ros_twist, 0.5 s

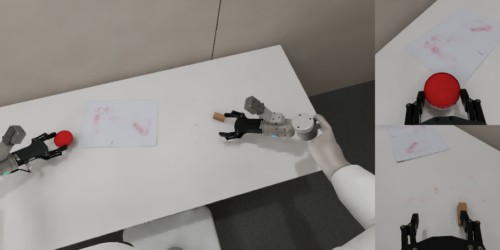R 440 -324 75, 46 73 -50, 85 -53 0, 72. L 531 270 57, 46 -73 -50, -85 -53 0, 62. Camera 148 -105 827, 39 -10 -91, -25 -97 0

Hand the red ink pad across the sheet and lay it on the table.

right_twist: {linear: {x: 0.038, y: -0.055, z: -0.026}, angular: {x: 0.00, y: 0.00, z: -0.11}}
right_gripper: {position: 0.072}
left_twist: {linear: {x: 0.011, y: 0.029, z: -0.046}, angular: {x: 0.00, y: 0.01, z: 0.03}}
left_gripper: {position: 0.051}
